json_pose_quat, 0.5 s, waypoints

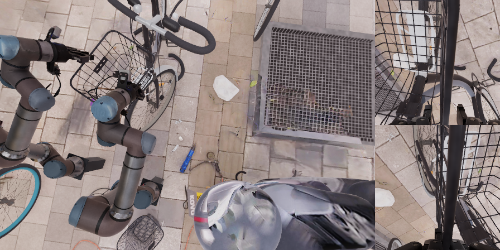R 600 -158 979, 58 5 -81, 27 93 25, 5. L 660 105 1003, 47 -32 -82, 27 94 -21, 33. Camera 389 -476 1812, 12 4 -99, 31 -95 0
{"right": {"position": [0.600, -0.158, 0.979], "rotation": [0.297, 0.168, 0.937, 0.080], "gripper": 0.005}, "left": {"position": [0.660, 0.105, 1.003], "rotation": [0.263, 0.106, 0.949, -0.138], "gripper": 0.033}}

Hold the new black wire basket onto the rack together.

{"right": {"rotation": [0.297, 0.169, 0.936, 0.080], "gripper": 0.000}, "left": {"position": [0.672, 0.097, 0.985], "rotation": [0.260, 0.107, 0.950, -0.134], "gripper": 0.000}}
